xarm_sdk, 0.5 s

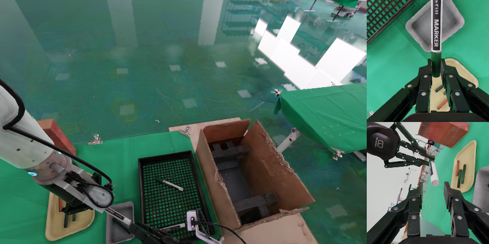R 315 22 207, 58 81 -9, 24 -27 -93, 31. L 403 142 203, -5 -7 -100, -81 58 0, 13. Camera 221 -57 778, 63 -18 -75, -19 -98 7
right.set_servo_cartesian([315.2, 22.3, 207.5, -95.3, -20.6, -33.7])
right.set_gripper_position(276)
left.set_servo_cartesian([403.5, 141.7, 202.7, -180.0, -4.9, -125.8])
left.set_gripper_position(118)

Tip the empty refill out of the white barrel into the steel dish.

right.set_servo_cartesian([327.7, 34.2, 207.1, -95.5, -21.4, -33.6])
right.set_gripper_position(285)
left.set_servo_cartesian([404.5, 141.4, 202.6, -179.8, -4.8, -125.2])
left.set_gripper_position(0)
